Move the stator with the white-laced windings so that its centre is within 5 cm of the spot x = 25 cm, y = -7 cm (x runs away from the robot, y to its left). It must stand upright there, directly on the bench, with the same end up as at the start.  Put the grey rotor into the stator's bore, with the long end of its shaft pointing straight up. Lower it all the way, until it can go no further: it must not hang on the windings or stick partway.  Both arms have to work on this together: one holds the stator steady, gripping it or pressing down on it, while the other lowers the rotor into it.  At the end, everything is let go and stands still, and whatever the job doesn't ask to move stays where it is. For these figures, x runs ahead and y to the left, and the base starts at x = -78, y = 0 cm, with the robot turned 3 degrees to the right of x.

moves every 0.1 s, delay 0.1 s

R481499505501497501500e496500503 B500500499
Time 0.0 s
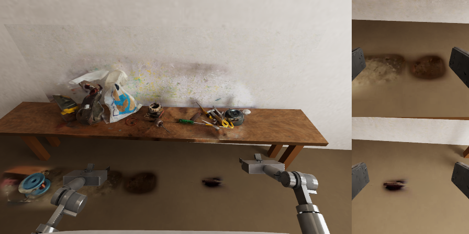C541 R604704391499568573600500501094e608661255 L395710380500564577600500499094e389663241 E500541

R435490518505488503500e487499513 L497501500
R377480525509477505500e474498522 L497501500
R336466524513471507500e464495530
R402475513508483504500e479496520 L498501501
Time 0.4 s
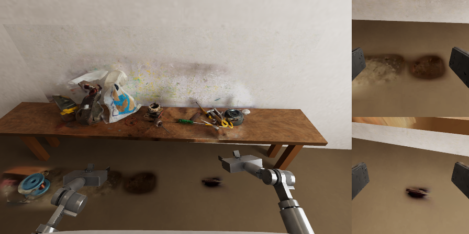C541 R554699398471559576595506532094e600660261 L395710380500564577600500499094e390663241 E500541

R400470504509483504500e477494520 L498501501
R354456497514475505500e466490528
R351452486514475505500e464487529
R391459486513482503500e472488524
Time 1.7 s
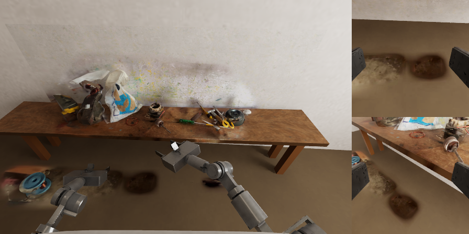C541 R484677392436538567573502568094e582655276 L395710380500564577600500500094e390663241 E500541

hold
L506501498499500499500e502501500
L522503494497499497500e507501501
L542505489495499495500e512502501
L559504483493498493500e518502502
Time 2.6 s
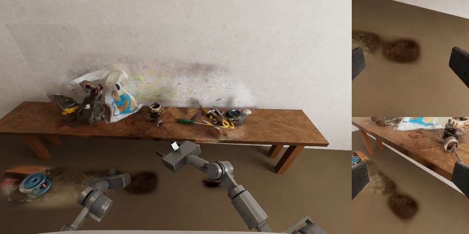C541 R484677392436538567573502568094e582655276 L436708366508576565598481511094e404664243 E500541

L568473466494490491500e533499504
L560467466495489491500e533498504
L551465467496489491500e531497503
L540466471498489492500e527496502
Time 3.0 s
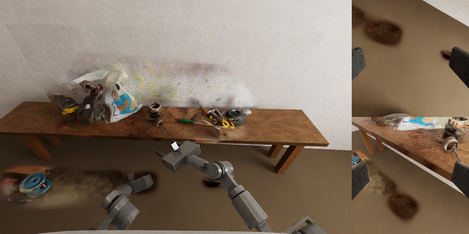C541 R484677392436538567573502568094e582655276 L462695351508580560590469529094e417664244 E500541

L530471476498490493500e522496502
L521478482499493495500e517497502
L511487490500496497500e510498500
L504495497e504499500
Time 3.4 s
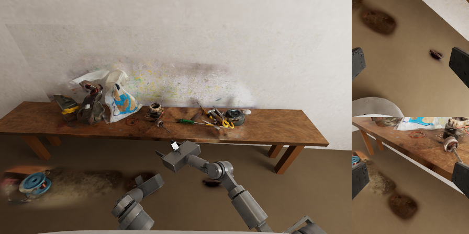C541 R484677392436538567573502568094e582655276 L472685343508580559584462539094e424662244 E500541

hold
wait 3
B504498501
B509496503
B514495504
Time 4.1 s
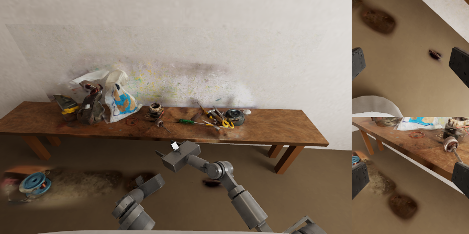C541 R485677393436538567573502568094e582655277 L472685343508580559584462540094e425662245 E500541

B517493506
B518493506
B518493506
B517493506
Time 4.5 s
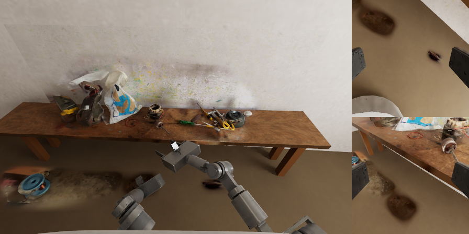C540 R484673393436538567573502569094e583651277 L472681343508580559583462540094e425658244 E500541

B517492506
B517492507
B517492507
B518492507
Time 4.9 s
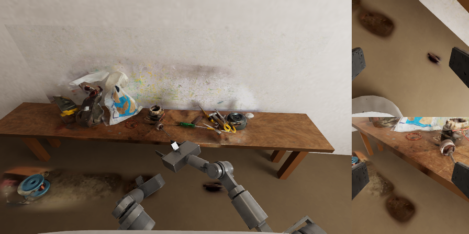C540 R486673393436538567573502569094e584650276 L473680343508580559583462540094e426658244 E500541

B518493507
B518493506
B518493506
B517492506
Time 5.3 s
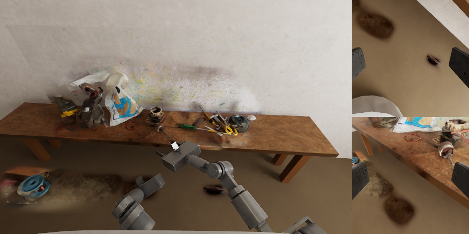C540 R483673397436538567573502569094e582650281 L471680348508580559583462540094e424658249 E500541

B517492507
B517492507
B518492507
B518493507
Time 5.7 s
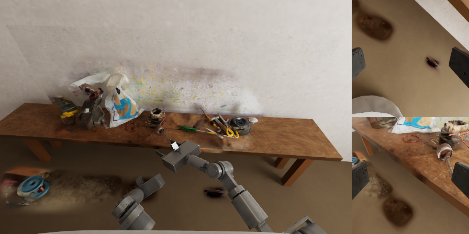C540 R488670397436538567573502569094e586648281 L476678347508580559583462540094e429655248 E500541

B518493506
B518493506
B517492506
B517492507
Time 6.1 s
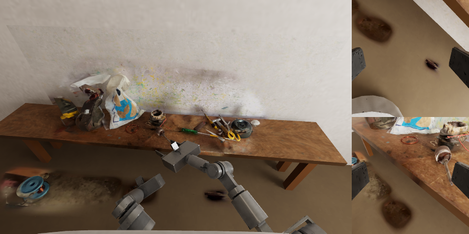C540 R487674399436538567573502569094e585651283 L475682349508580559583462540094e428659250 E500541

B517492507
B517492507
B518493507
B518493506
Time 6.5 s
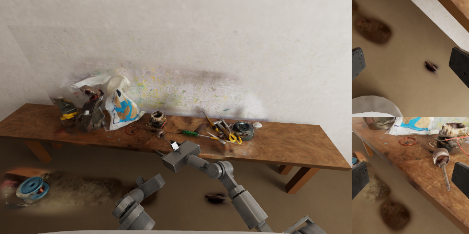C540 R482673395437538567573502568094e579651278 L469681346508580559584462540094e421658247 E500541

B518493506
B517492506
B517492507
B517492507
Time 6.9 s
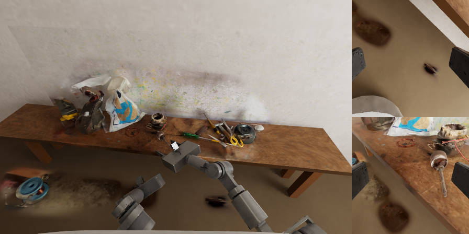C541 R484672388436538567573502568094e581649271 L471680339508580559584462540094e424657240 E500541

B517492507
B518493507
B518493506
B518493506
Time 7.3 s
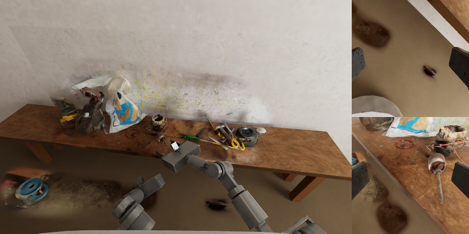C541 R486673392436538567573502569094e585651276 L474681342508580559583462540094e428658243 E500541

B518492506
B517492507
B517492506
B517492507
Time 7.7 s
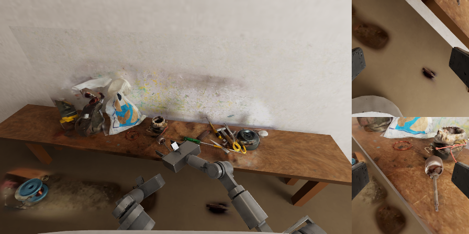C541 R484675392437538567573502568094e581653275 L471683343508580559584462539094e423660244 E500541

B517492507
B517492506
B517493506
B518493507
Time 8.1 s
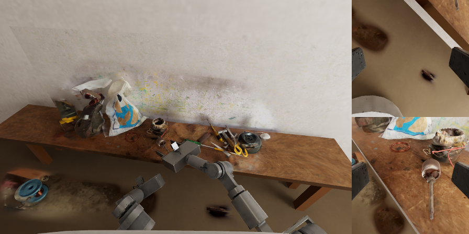C540 R485673394436538566572502569094e584651279 L473681345507580559583462541094e427658246 E500541

B518493507
B518492507
B517492506
B517492506
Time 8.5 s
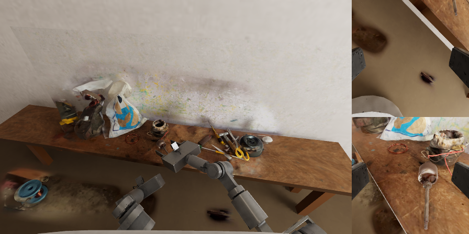C541 R483674393436538567573502568094e581652276 L471682343508580559583462540094e423659244 E500541

B517492506
B517493506
B518493507
B518493507
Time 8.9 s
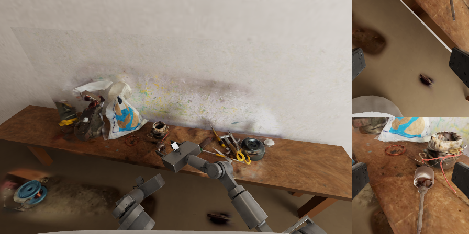C541 R485675397436538567573502568094e582652280 L472682347508580559584462540094e425660249 E500541

B518492507
B517492507
B517492506
B517492506
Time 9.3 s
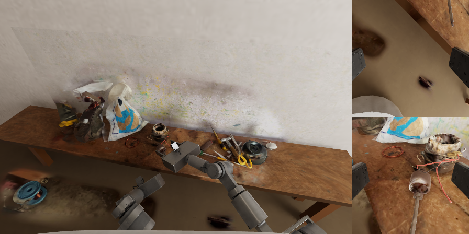C540 R481674396435538566572502569094e581651281 L470681346507580559583462541094e424659247 E500541

B517492507
B517492507
B517492507
B517493507
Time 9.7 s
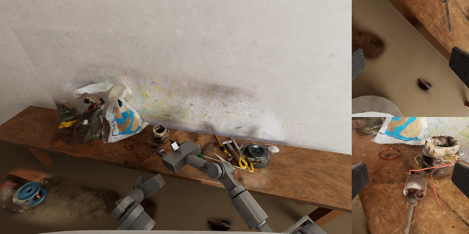C541 R484671388437538567573502568094e582649271 L472679338508580559584462540094e424656240 E500541

B518493506
B518493506
B518492506
B517492507
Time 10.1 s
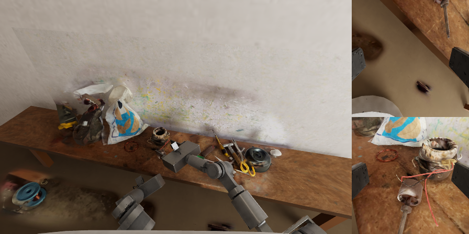C540 R490675389437538568574502568094e586653272 L477683340509580559584462539094e428660242 E500541

B517492507
B517492507
B517492507
B517492506
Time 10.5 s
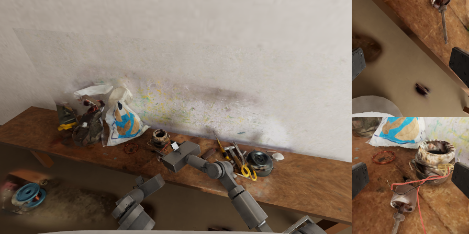C540 R482669396436538566572502569094e581647281 L470677347507580559583462541094e423654248 E500541

B517492506
B517493506
B518493507
B518493507
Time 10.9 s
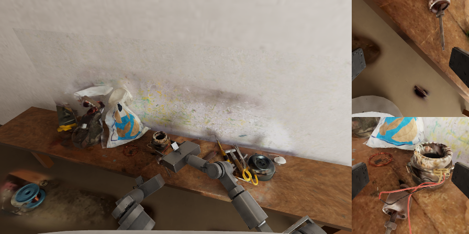C541 R482673394437538567573502568094e579650278 L469680345508580559584462540094e422658246 E500541

B518492507
B517492507
B517492506
B517492506
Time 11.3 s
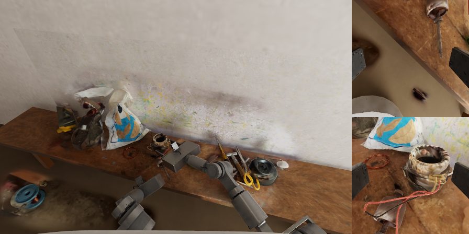C541 R483674392436538567572502569094e581651276 L471681343508580559583462541094e424659244 E500541

B517492506
B517492506
B517492507
B517493507
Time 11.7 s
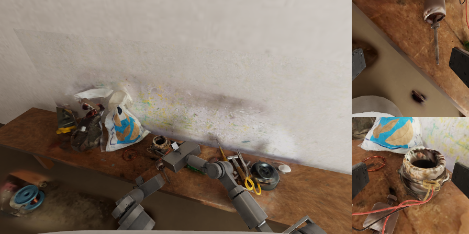C540 R484673394436538567573502568094e582650277 L472681344508580559584462540094e424658246 E500541

B518493507
B518493507
B518492507
B517492507
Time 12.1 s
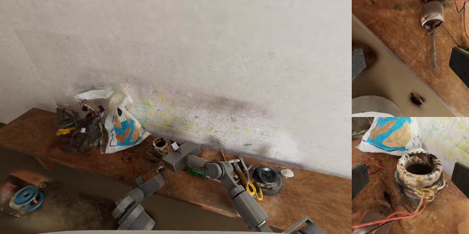C540 R483672394436538567573502569094e582650278 L471680345508580559583462540094e425657246 E500541

B517492506
B512494505
B508496503
hold
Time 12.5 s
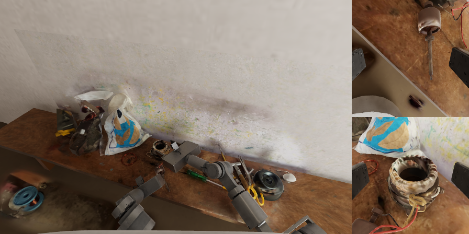C541 R487676392436538567573502568094e585654276 L474684343508580559583462540094e427661244 E500541

hold
hold
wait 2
R497503504
R495506508
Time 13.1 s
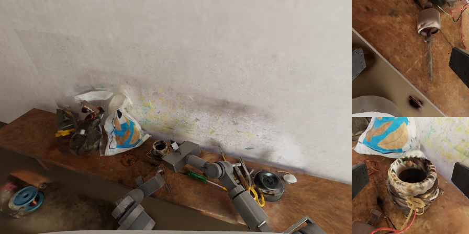C541 R487677393437538567573502568094e584653276 L474684342508580559584462540094e427661244 E500541

R494507509501501499500
R493506508
R495503504
R496504504
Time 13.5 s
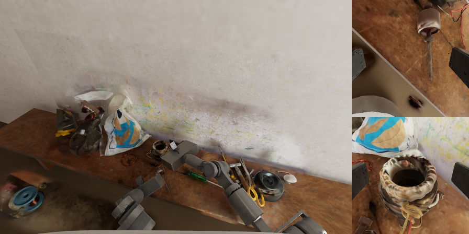C541 R485679396438538568574500567094e582652279 L474684342508580559584462540094e427661244 E500541

R495506505
R496504505
R496503505
R496504504
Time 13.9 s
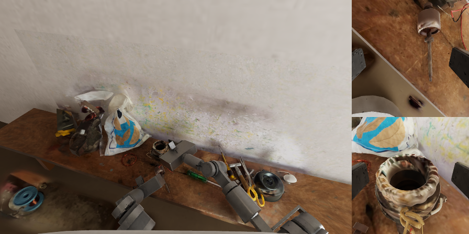C541 R483682398438538568574500567094e582650281 L474684342508580559584462540094e427661244 E500541

R496504504
R497503503e503496509
R497502503e503497508
R497503503
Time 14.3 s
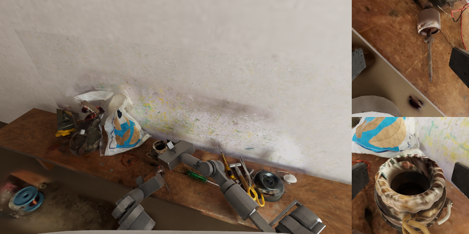C541 R481683399438538568574500568094e582649284 L474684342508580559584462540094e427661244 E500541

R497503503
R498502502
R498502502
R498502502
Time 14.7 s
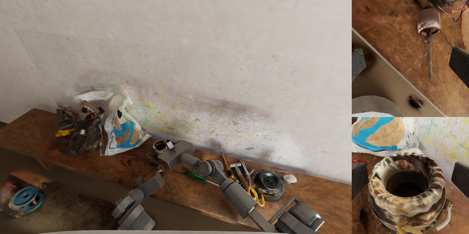C541 R481684400438538568574500567094e581648285 L474684342508580559584462540094e427661244 E500541

R498501502
R498501501
R498502501
R498502502
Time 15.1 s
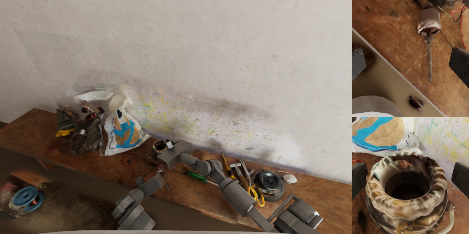C541 R480685401438538568574500567094e581647287 L474684342508580559584462540094e427661244 E500541

R498502502
R498502502
R498502502
R498502502
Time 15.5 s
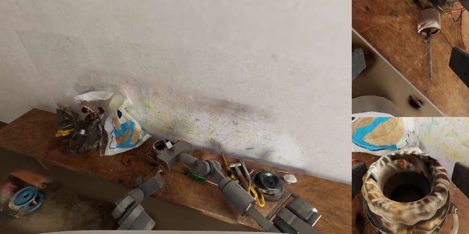C541 R480686402438538568574500567094e581646288 L474684342508580559584462540094e427661244 E500541

R498502502
hold
hold
hold
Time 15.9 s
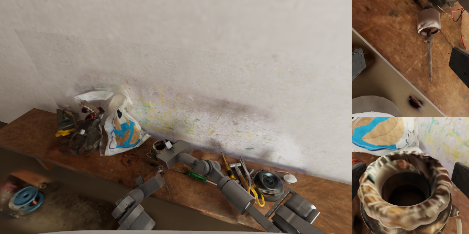C541 R479686403438538568574500567094e580646289 L474684342508580559584462540094e427661244 E500541

hold
R500500499500500500460
R500500500500500500460
R500500500500500500460
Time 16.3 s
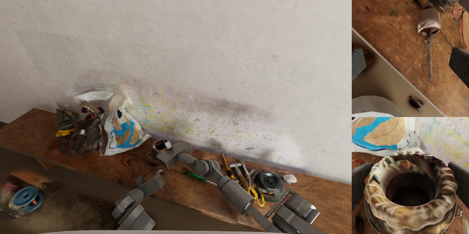C541 R479686402437538568574500568079e580646289 L474684342508580559584462540094e427661244 E500541

R500500500500500500460
R500500500500500500460
R501495500
R502489500
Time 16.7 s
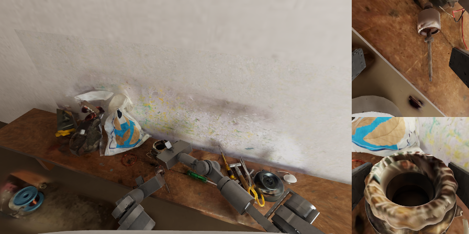C541 R479686402438539568573500568080e580646289 L474684342508580559584462540094e427661244 E500541

R502487500
R501490501 Le491501509
R505491500 Le489502510
R509489500
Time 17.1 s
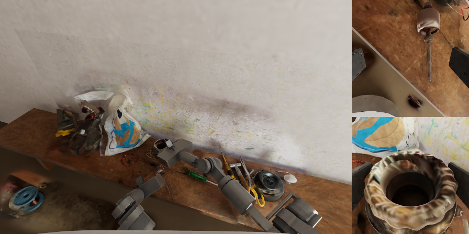C541 R480683401438540567573500568080e581647287 L474684343508580559583462540094e426661245 E500541

R510489501
R509490500
R510490500
R511491500
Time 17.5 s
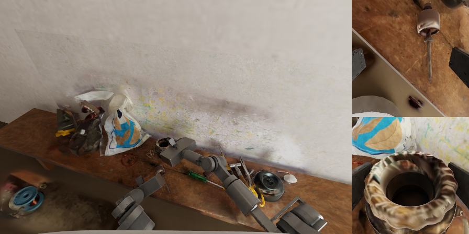C541 R485679401438540567573500568080e584648286 L475684342508580559583462540094e425662246 E500541

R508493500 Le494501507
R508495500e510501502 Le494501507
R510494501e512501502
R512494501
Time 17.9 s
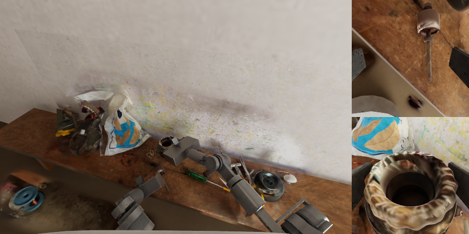C541 R488675402438538568574500568074e587649285 L474684342508580559583462540094e424662247 E500541

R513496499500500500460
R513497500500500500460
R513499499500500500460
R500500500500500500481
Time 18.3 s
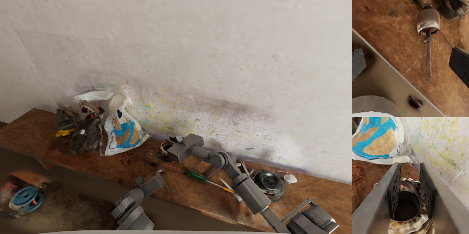C541 R493673402437538568574500568000e591650285 L475684342508580559583462540094e423662247 E500541

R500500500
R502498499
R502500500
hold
